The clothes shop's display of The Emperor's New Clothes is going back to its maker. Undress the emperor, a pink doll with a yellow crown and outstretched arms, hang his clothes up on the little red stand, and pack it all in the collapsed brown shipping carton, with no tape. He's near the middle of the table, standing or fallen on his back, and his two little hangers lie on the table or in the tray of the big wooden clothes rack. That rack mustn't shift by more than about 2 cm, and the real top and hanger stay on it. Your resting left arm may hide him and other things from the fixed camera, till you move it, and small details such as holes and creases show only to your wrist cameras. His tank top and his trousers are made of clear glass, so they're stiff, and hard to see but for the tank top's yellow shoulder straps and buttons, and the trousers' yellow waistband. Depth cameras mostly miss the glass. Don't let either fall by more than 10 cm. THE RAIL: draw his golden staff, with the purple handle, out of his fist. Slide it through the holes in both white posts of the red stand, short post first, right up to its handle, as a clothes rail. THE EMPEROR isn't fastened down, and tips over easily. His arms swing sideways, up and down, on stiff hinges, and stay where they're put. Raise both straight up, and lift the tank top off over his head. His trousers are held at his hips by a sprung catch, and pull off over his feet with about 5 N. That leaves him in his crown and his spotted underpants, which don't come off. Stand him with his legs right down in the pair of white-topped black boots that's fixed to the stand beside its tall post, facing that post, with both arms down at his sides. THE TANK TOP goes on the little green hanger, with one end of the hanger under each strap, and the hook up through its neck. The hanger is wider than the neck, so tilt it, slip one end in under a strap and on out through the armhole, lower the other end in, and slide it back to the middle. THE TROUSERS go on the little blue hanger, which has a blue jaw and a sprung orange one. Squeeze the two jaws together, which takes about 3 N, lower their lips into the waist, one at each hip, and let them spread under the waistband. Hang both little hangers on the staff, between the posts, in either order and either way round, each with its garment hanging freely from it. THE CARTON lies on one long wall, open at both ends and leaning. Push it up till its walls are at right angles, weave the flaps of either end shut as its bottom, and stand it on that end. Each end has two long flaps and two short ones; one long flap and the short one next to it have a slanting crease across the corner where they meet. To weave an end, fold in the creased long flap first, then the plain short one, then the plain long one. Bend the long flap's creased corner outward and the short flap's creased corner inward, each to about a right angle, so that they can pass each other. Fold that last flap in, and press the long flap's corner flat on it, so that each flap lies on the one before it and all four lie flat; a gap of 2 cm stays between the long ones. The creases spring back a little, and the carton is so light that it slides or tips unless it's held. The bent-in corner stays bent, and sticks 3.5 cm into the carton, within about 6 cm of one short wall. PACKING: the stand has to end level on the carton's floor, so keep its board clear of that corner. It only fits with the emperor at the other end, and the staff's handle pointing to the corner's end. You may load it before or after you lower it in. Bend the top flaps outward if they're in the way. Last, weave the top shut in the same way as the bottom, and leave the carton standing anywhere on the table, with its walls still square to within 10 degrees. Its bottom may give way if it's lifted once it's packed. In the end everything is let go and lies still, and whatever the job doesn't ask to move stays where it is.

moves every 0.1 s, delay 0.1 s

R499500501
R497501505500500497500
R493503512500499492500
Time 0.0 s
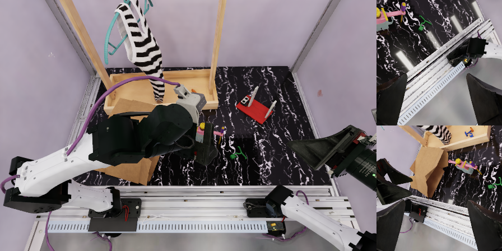C559 R563601305448528581574563526088 L512625314566559547574460447088

R488506521500499487500
R483510532499498481500
R481512540499497477500
R481514547500494475500
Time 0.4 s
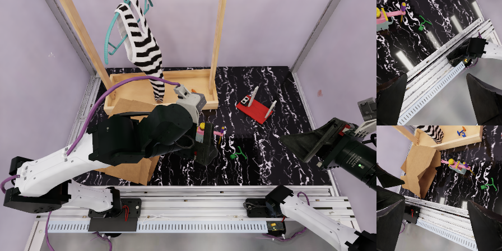C559 R560603311453535581581555523088 L512625314566559547574460447088

R483516553500491474500
R488518559501490473500
R493521565500487473500
R497526568499483473500
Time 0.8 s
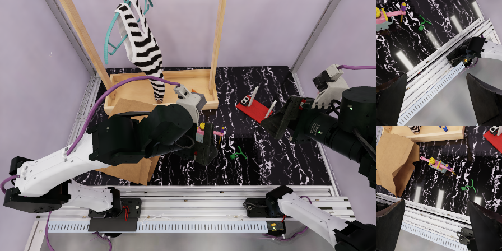C559 R556611327462553576591534522088 L512625314566559547574460447088

R504531572498481474500
R512534573499480476500
R519538572499478478500
R527541569499477481500
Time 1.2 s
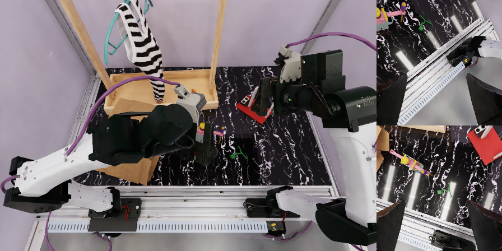C559 R558624350470570564594513530088 L512625314566559547574460447088

R533544567499476484500
R538548563498476487500
R542551558499475490500
R544551551500476493500
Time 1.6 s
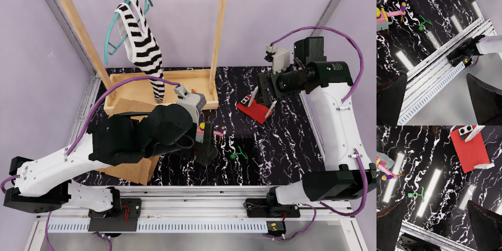C559 R570641370472581552590503544088 L512625314566559547574460447088

R545550544502477495500
R543548537502478497500
R540546530503479499500
R536542524504481501500
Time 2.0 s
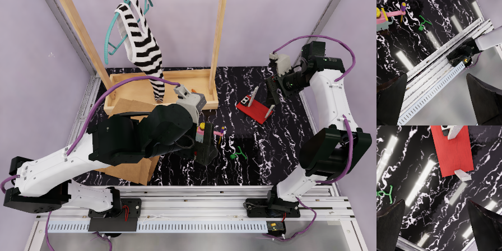C559 R585657382469585543583502555088 L512625314566559547574460447088

R531535519505483502500
R524528514506485502500
R516521510505488503500
R508513507504490503500
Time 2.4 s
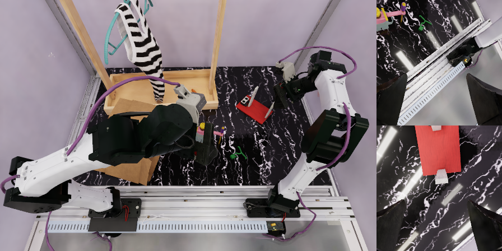C559 R598672388464585539575502566088 L512625314566559547574460447088

R501506505504493503500
R497501503503494502500
R496497502503496502500
R496498501502497502500
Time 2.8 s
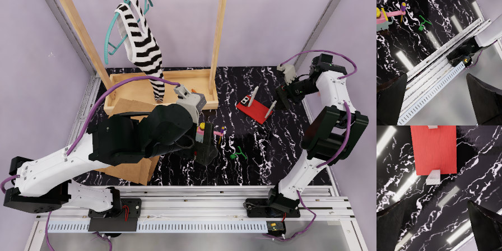C559 R600675389462584538572501569088 L512625314566559547574460447088

R496498501502497503500
R496498500502497503500
R496498500502497503500
R496498500501498503500
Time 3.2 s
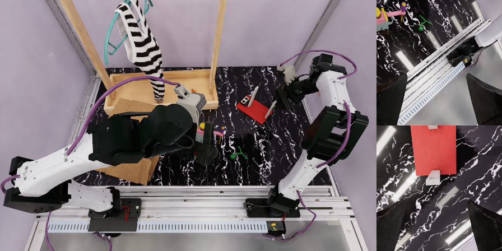C559 R600675389461584538572501570088 L512625314566559547574460447088

R496498500501498503500
R496498500501498503500
R496498500501498503500
R496498500501498503500
R496498500501498503500
R497498500
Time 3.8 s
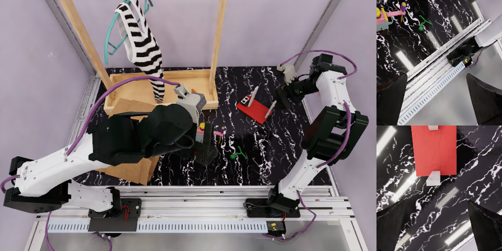C559 R600675389460583538571501570088 L512625314566559547574460447088

R498499499
hold
hold
hold
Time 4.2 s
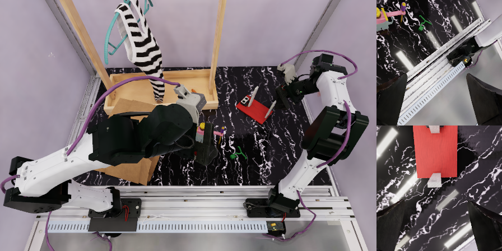C559 R599674389459582539570501571088 L512625314566559547574460447088

R498503501500500500489
R496507503499500500489
R494512506499499500476
R493516508499499500484
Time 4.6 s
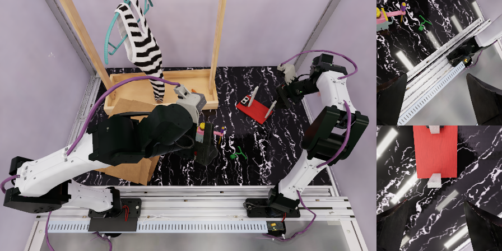C559 R599674390459582539570501571078 L512625314566559547574460447088

R493515508499500500489
R491513508500500500484
R491511507500500500484
R492510507500500500489
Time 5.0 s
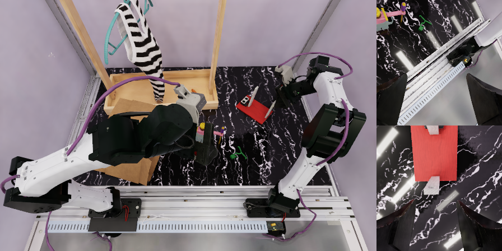C559 R599678391458582538569502572052 L512625314566559547574460447088

R492511507
R493509505
R492509505499501500494
R492509504499501500494
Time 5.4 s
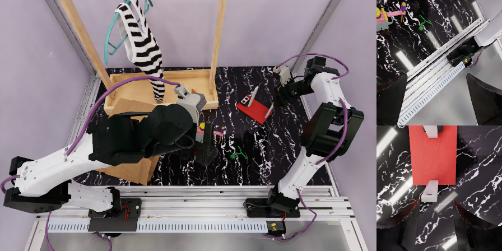C559 R598680393458582538569501573046 L512625314566559547574460447088

R493508503499501500495
R494507502
R495505501
R495504501
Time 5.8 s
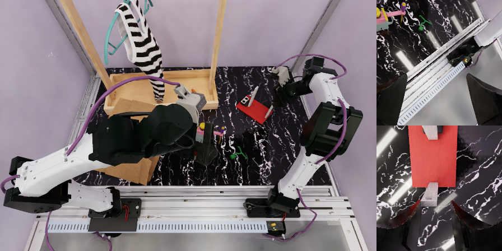C559 R597681394458582539568501573041 L512625314566559547574460447088

R495504501
R495504501
R495504501
R496504500
R498504500
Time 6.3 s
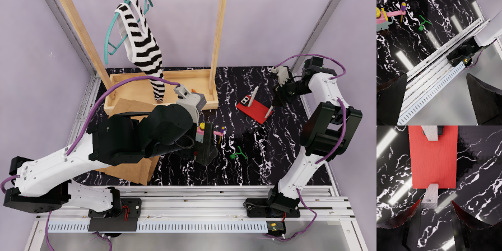C559 R597681394458582539568501573041 L512625314566559547574460447088

R498504499
R498503499
R498503499
R498503500
R498503500
R499503500
R498503500
R498503500
R498503500
R498502500
R498502500
R499503499
R499503499
R500503499
R500502500
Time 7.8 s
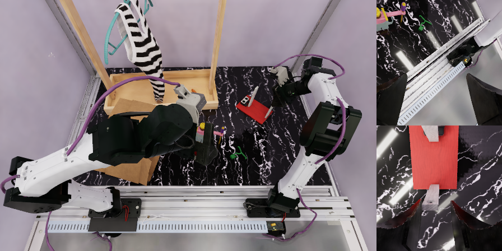C559 R596682394457582538569502573041 L512625314566559547574460447088

hold
hold
R500501500499501499469
R500501500499501499469
R500501500499501499478
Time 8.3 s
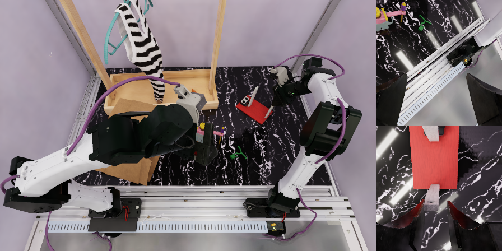C559 R596682394457582538569502573031 L512625314566559547574460447088

R500501500500501499490
R500501500500501499490
R500501500500501499490
R501498498500505499490
R503495496500508499490
R506495493499516499490
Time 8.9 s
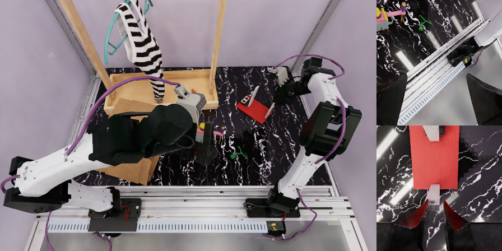C559 R596682394457582538569502572021 L512625314566559547574460447088

R509495489499522499490
R512495485498528498490
R515495482497532498490
R517495481497534498490
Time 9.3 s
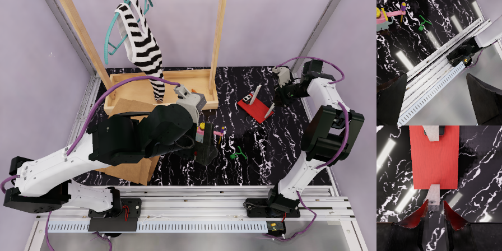C559 R597682393463581546580502560021 L512625314566559547574460447088

R519495483498534498490
R519495483498535498490
R519495484498535498490
R520496484498535498490
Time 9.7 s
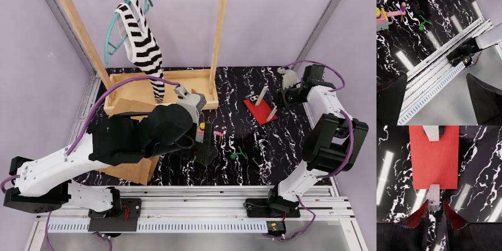C559 R599682389476581553593503536021 L512625314566559547574460447088

R521496484498535497490
R521496483498535497490
R521496482498535497490
R521496481499535497490
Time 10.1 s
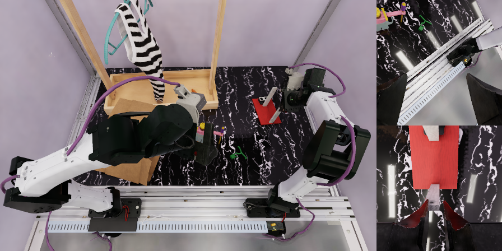C559 R602682386491582557599505509021 L512625314566559547574460447088

R521496480499535497490
R521496480499536496490
R521496480498536496490
R521496480498536496490
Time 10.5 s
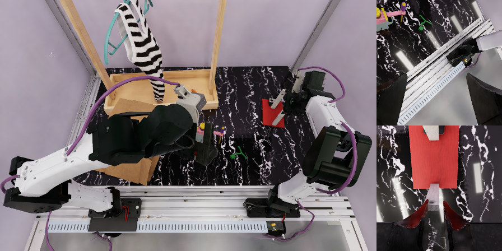C559 R605682382505582556599505484021 L512625314566559547574460447088

R521496479498535496490
R521496476498535496490
R521496475498535496490
R520496474498535496490
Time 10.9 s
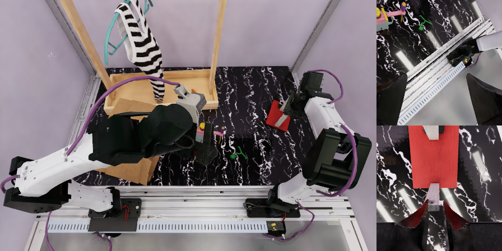C559 R609682380522583551589505454021 L512625314566559547574460447088

R519496473497535496490
R519497472497535496490
R519497470496535496490
R519497468495535496490
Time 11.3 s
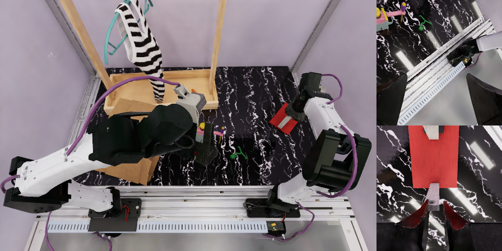C559 R612681377534583545574506433021 L512625314566559547574460447088

R519497466494535496490
R518497465493535496490
R518497467493535496490
R519497469494534496490
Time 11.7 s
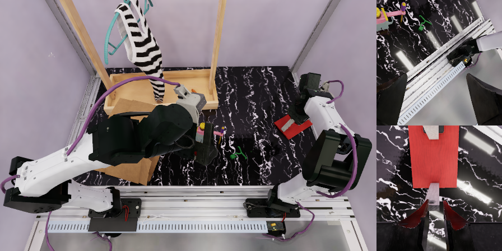C559 R615681372545583532549507413021 L512625314566559547574460447088

R519497472494533495490
R518496475494526495490
R516496475494523495490
R516496475494522495490
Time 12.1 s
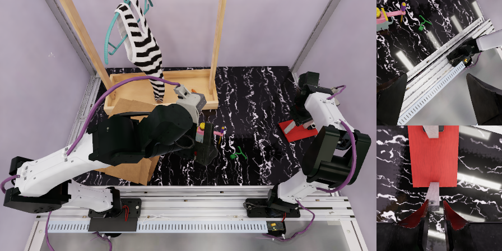C559 R618681369550584519525507404021 L512625314566559547574460447088

R516496474493522495490
R516496476493518495490
R515499478493515495490
R515502478493512495490
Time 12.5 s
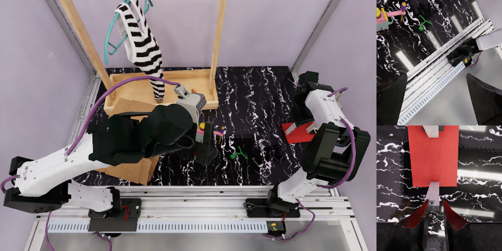C559 R619681367552585512510507401021 L512625314566559547574460447088

R513502479492509495490
R512502480492506495490
R512502481491505495490
R512503481491504495490
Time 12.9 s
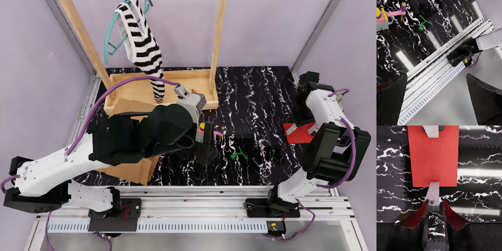C559 R619681367552585510505509401021 L512625314566559547574460447088

R512503481491504495490
R512503481491504495490
R512503481491504495490
R511503481491504495490
R511503481491504495490
R512503481491504495490
R511502485491503496490
R510502488491503497490
R508502492490503498490
R507502495491502498490
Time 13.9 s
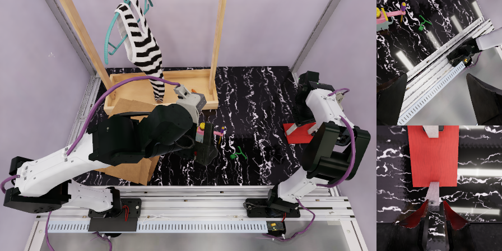C559 R619681367553585509504508400021 L512625314566559547574460447088

R507501494492502498490
R506500494493502499490
R505500496494502499490
R504499498494502499490
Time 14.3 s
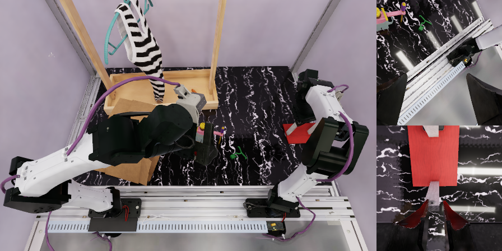C559 R620682368551586506504504400021 L512625314566559547574460447088

R503499499495502500490
R502498501496502500490
R503498499497502499490
R503498498
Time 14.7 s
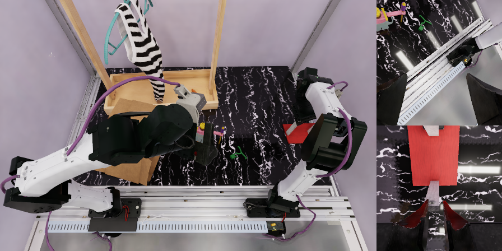C559 R620682369550586503504501400021 L512625314566559547574460447088

R504498497
R504498497
R504498497
R504498497
R503498497
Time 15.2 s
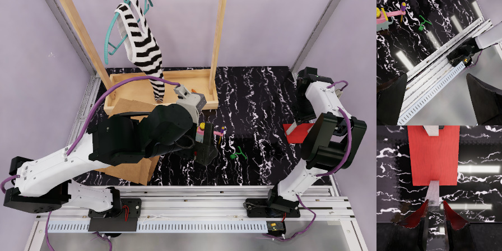C559 R620682369550586502503501400021 L512625314566559547574460447088

R503498497
R503498498
R503498497
R503498497
R503498497
R503498497
R503498497
R502498498
R502498498
R502498497
R503498497
R503498497
R503498497
R503498497
R503498498
R502498498
R502498498
R502498498
R503498498
R502498498
R502498498 L501501501
R502498499 L502503502501501500500
R502498498 L505506504503502500500
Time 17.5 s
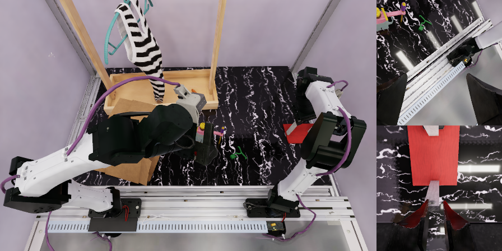C559 R620682369550586502502500400021 L512625314566559547574460447088

R502498499 L508511507505503500500
R502498498 L511514510508504498500
R503498498 L514514513510505497500
R503498498 L515513516513506495500
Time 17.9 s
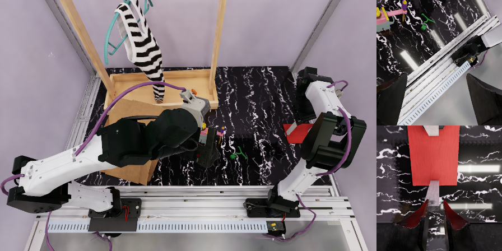C559 R620682369550586501502500400021 L513632315564561546574464444088

R502498499 L515510519515506493500
R502498499 L515511520517507492500
R502498499 L514511521519507492500
R502498499 L513512522520507492500
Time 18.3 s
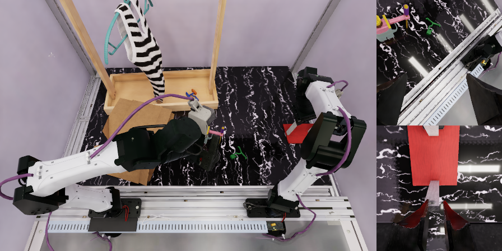C559 R620682369550586501502500400021 L516641319566558548572471437088

R502498499 L511513522522507492500
R502498499 L508513523523507491500
R503498499 L505513522524507491500
R502498499 L501510522524506491500
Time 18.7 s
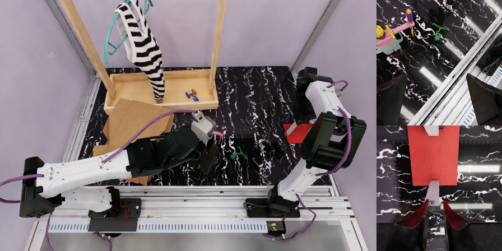C559 R620682369550586501502500400021 L517655324570550551566484427088

R502498499 L499508521525506491500
R502498499 L496506519525506491500
R502498499 L492505517525505491500
R502498499 L490502515524504491500
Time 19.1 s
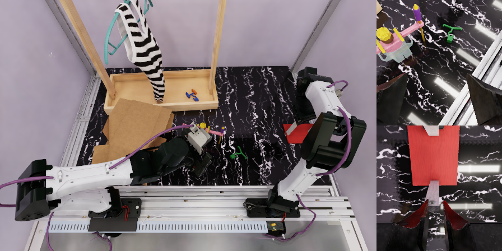C559 R620682369550586501502500400021 L513667328573541555561498421088

R502498499 L488499513524504491500
R503498498 L487496511523503492500
R503498498 L486494510521502492500
R502498499 L486491508519502492500
